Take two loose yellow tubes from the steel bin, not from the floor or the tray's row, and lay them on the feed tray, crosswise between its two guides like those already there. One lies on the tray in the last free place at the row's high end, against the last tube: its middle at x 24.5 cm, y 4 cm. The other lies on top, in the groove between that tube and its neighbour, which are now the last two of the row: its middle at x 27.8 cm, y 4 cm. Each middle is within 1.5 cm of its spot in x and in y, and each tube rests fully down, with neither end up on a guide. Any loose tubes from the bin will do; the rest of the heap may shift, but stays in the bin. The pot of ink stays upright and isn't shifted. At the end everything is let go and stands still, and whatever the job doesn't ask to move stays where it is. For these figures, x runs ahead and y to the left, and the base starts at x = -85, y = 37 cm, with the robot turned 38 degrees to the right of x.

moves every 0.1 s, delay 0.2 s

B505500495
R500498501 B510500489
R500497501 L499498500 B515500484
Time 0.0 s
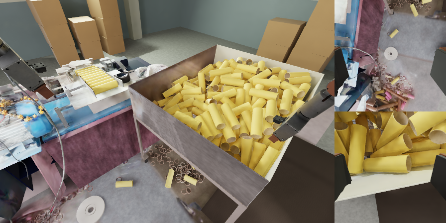C541 R611626355500596528578482560072e654610301 L394571358504595532575519436072e344561324 E500541

R500497502 L499498500 B518500481
R500498502 L500498500 B519500480
R500498501 B519500479
B519499479
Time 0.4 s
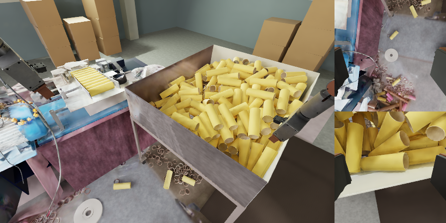C541 R612626356501596528578482560072e655610301 L396571360504595532574519436072e345561326 E500541

B519499479
B519499479
B519499479
B519499479
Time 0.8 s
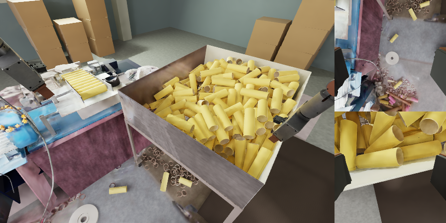C541 R614627359500596528578482560072e657611305 L398572362504595532575519436072e347562328 E500541

B519499479
B519499479
B519499479
B519499479
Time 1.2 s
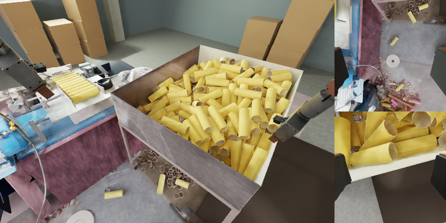C541 R614627361500596528578482560072e658611306 L398572364504595532575519436072e348562329 E500541

B519499479
B519499479
B519500479
B519500479
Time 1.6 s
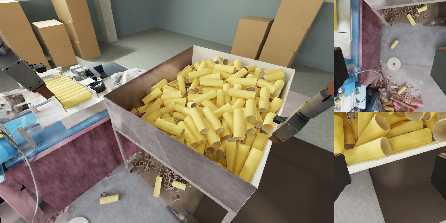C541 R613628359501596528578482560072e656611305 L397573364504595532574519436072e347563329 E500541

B519500479
B519499479
B519499479
B519499479
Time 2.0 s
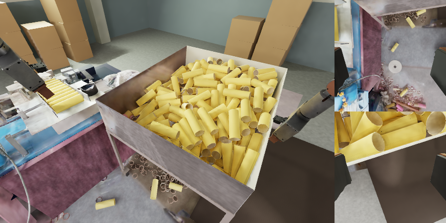C541 R613627360501596528578482559072e656611305 L397573365504595532574519436072e346563331 E500541

B519499479
B519499479
B519499479
B519499479
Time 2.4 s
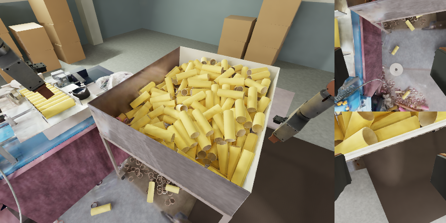C541 R615630354501596528578482560072e658613300 L398575358504595532574519436072e348565324 E500541

B519499479
B519499479
B519499479
B519499479
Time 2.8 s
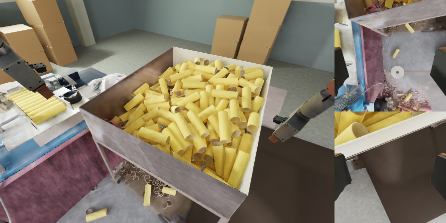C541 R613628358501596528578482560072e656612303 L397574362504595532574519436072e346564328 E500541

B519500479
B519500479
B519500479
B520499479
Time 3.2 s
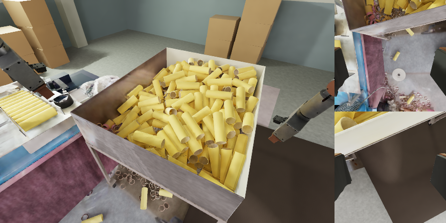C542 R614627362501596528578482560072e657611308 L398572367504595532574519436072e347562333 E500541

B520499479
B520499479
B519499479
B519499478
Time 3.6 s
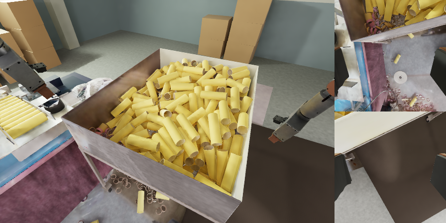C542 R615628358501596528578482559072e658612303 L398574363504595532574519435072e348564329 E500541

B519499478
B519499479
B519500479
B519500479
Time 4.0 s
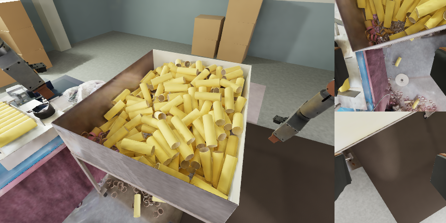C541 R612631358501596528578482560072e655614304 L396576362504595532574519436072e345566328 E500541

B519500479
B519499479
B519499479
B520499479
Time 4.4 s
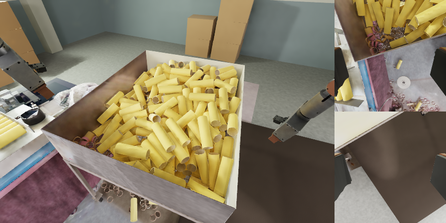C541 R616627358501596528579482559072e658611303 L399572365504595532573519435072e349562331 E500541

B520500479
B520500479
B519500479
B519499479
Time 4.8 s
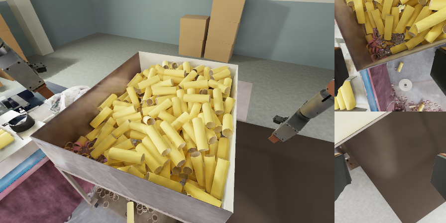C541 R615630359501596528578482559072e658613305 L399575364504595532574519436072e348565330 E500541

B514499484
B509499490
B505500495
hold
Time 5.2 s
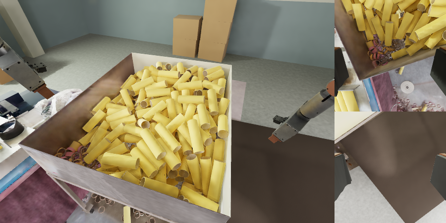C541 R613630360501596528578482560072e655614305 L396575364504595532574519436072e346565329 E500541

hold
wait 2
L508512499499505501500
L515526498497511502500
L523541497495516503500e497516497
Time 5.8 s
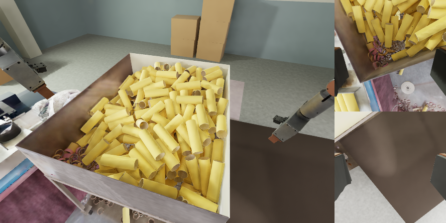C541 R614630360500596528577482561072e657613306 L398576361504595532574519436072e348566326 E500541

L530551496494520503500e498520497
L530556494494521504500
L531557494494522504500
L532556494494522503500
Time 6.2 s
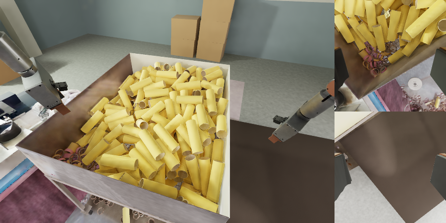C541 R614630360500596528577482561072e657613306 L408594360507597524555516418072e349574326 E500541

L532556494493521503500
L532557494493522504500
L532555494494522504500
L532555493494521504500
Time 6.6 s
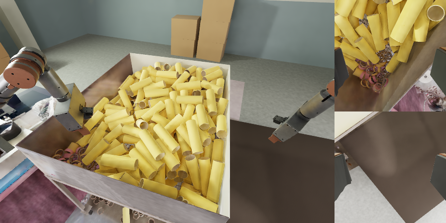C541 R614630360500596528577482561072e657613306 L425621358509599511518510402072e357589327 E500541

L532555494494521504500
L526543495495517503500
L520532496496513502500
L510517498498507501500
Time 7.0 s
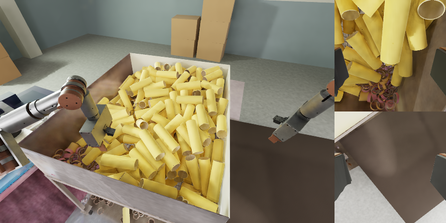C541 R614630360500596528577482561072e657613306 L436642356505600502490502401072e366597327 E500541

L502504499
hold
hold
L501515499
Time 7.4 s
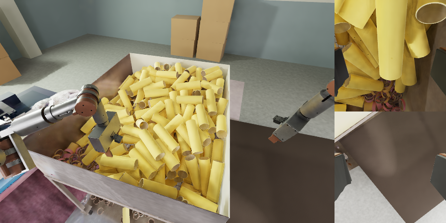C541 R614630360500596528577482561072e657613306 L440648356504600498481499402072e370601327 E500541

L502532497
L501543496
L502549497e504534480
L502539497e506532481
L502526497
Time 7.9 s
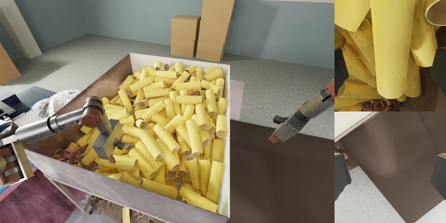C541 R614630360500596528577482561072e657613306 L441662355504600499481500402072e370606324 E500541

L501517498
L500512500
L500506500500500499472e502509493
L500501499500500499472e502507494
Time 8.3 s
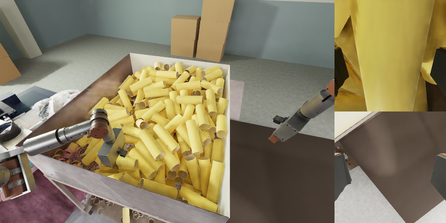C541 R614630360500596528577482561072e657613306 L441673355504600499481500402072e372615319 E500541

L500500499500500500490
L500499500500500500490
L500499500500500500490
hold
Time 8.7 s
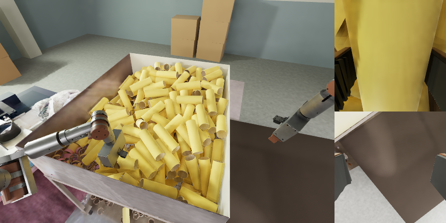C541 R614630360500596528577482561072e657613306 L441675355505600499482500402055e372616318 E500541

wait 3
L499485500
L497470500500499500490
L486456500501494501490
L475447499502490501490
L466448498503487501490
L462451496503484502490
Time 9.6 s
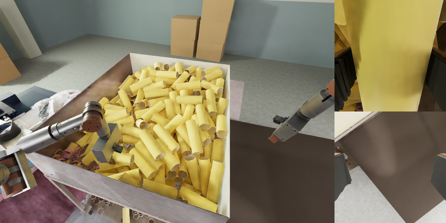C541 R614630360500596528577482561072e657613306 L437661353504600499488500401055e370612320 E500541

L457454496503483502490
L455456496503484502490
L450460495503483502490
L447464494504482502490
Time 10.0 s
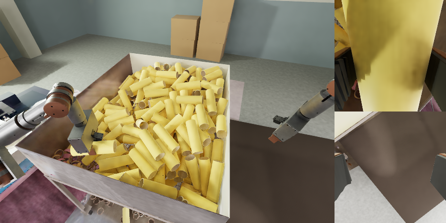C541 R614630360500596528577482561072e657613306 L417637351500600504515504401055e357603319 E500541

L443471495504482503490e450467484
L441476494503482502490e430432477
L437480493502482503490
L428483492503482505490e435379445
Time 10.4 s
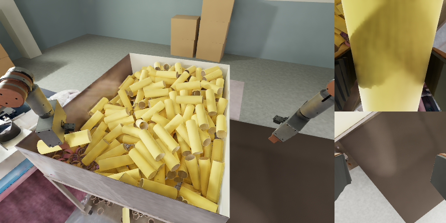C541 R614630360500596528577482561072e657613306 L398626349497600507538508408055e341590314 E500541

L428489491503482505490e458422443
L433494491503482503490
L434497491503483503490
L433499491502483503490
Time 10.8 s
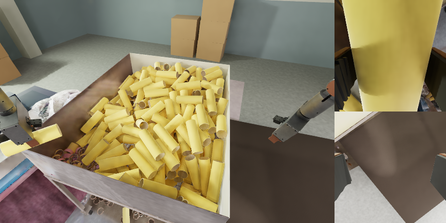C541 R614630360500596528577482561072e657613306 L369620345490599510560514421055e315549293 E500541

L434501491502484503490
L434503490502485503490
L435506489502485502490
L435507490502485502490e509460474
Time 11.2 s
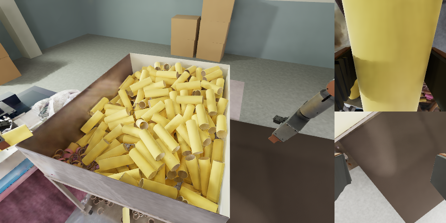C541 R614630360500596528577482561072e657613306 L342620342484598511577519439055e309535273 E500541

L437512490501487502490e512462485
L435516488500488503490
L451516490500492502490
L465515493500495502490
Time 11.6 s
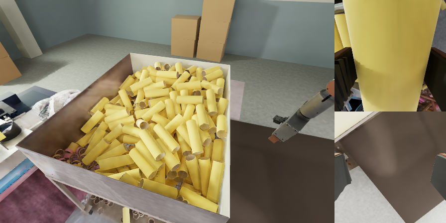C541 R614630360500596528577482561072e657613306 L315625338480597511587523456055e311521263 E500541

L482508496e506491506
L496502498e505491505
L498500498
hold
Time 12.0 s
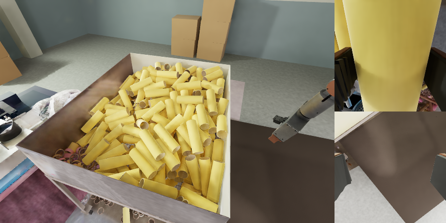C541 R614630360500596528577482561072e657613306 L302630336477597509589525463055e313518264 E500541

hold
L501513502
L501528504
L501536501
L500538500e503508524
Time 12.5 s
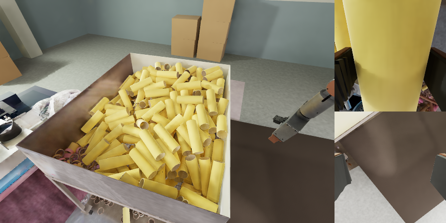C541 R614630360500596528577482561072e657613306 L303636337477597510589525462055e313519267 E500541

L500531499e505504522
L499525495
L500515498
L501511500
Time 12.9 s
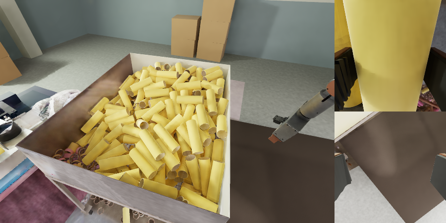C541 R614630360500596528577482561072e657613306 L303648337477597509589525462055e314523275 E500541

L500506500500500500514e507495511
L500501500500500499508e509489511
L493495499
L490491502
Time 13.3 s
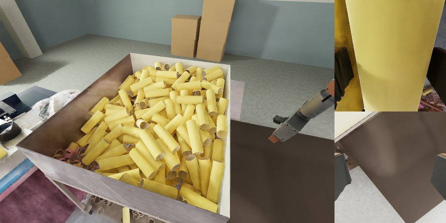C541 R614630360500596528577482561072e657613306 L303652337478597509589524462064e315524278 E500541

L491490505
L492490505e507490505
L496494503e508491506
L497498499
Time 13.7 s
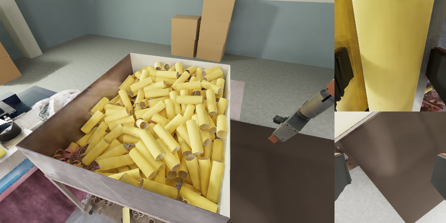C541 R614630360500596528577482561072e657613306 L300649338479597509590523462063e316521278 E500541

hold
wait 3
L502485500
L504469501
L526469507501495499500
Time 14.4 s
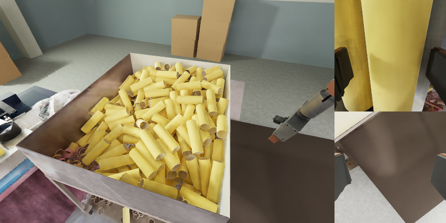C541 R614630360500596528577482561072e657613306 L299647338478597509589524462063e318519279 E500541

L548475511501491497500
L559485513501490496505
L563493515502490496505
L564496514502491495500
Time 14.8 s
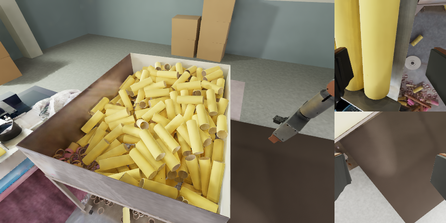C541 R614630360500596528577482561072e657613306 L316635342480598508594521474066e319516278 E500541

L564497514501491495500
L565499514501490495500e491549521
L566501514501490495500e513517532
L566503513501491495500
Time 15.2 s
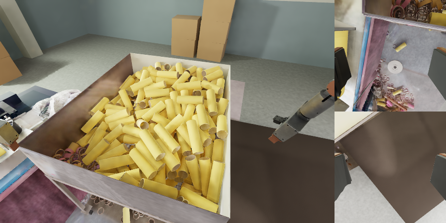C541 R614630360500596528577482561072e657613306 L344633349485599508598515490068e320523286 E500541

L564499515501492497500
L563502512500491497500
L563502513501491498500
L563503513501492498500
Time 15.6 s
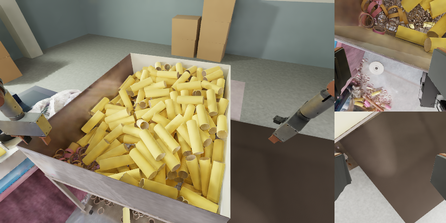C541 R614630360500596528577482561072e657613306 L373634355492599507600508506068e335520302 E500541

L563504513500492497500
L563503513501491496500
L563503513501491497500e548500524
L564502513501492497500
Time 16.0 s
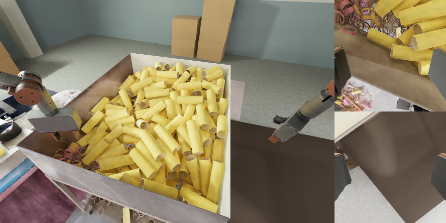C541 R614630360500596528577482561072e657613306 L400635361496600508598502521068e357515316 E500541

L566503513501491496500
L564504512501491497500
L564504512501491497500
L565503512501491496500
